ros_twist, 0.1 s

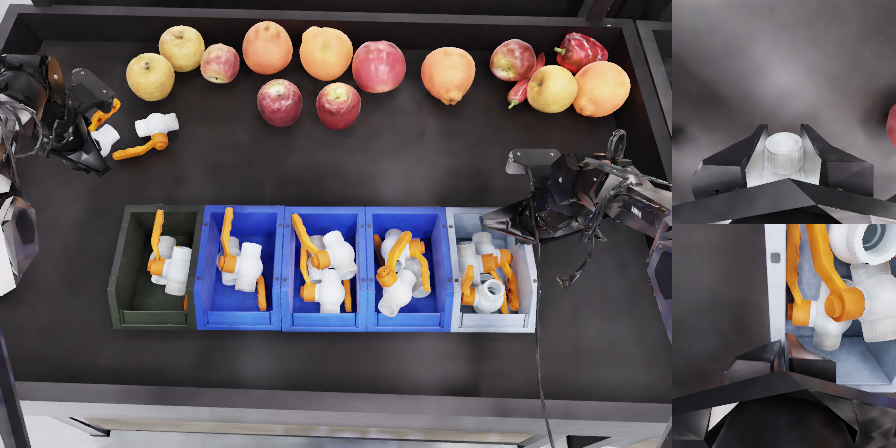R 394 -282 74, 16 0 -99, 0 100 0, 3. L 520 396 91, 13 11 -98, 63 76 17, 28. Camera -3 1 845, 48 0 -88, 0 -100 1

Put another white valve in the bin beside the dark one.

right_twist: {linear: {x: 0.000, y: 0.000, z: 0.000}, angular: {x: 0.00, y: 0.00, z: 0.00}}
right_gripper: {position: 0.000}
left_twist: {linear: {x: 0.005, y: 0.002, z: -0.010}, angular: {x: -0.02, y: 0.02, z: 0.00}}
left_gripper: {position: 0.013}
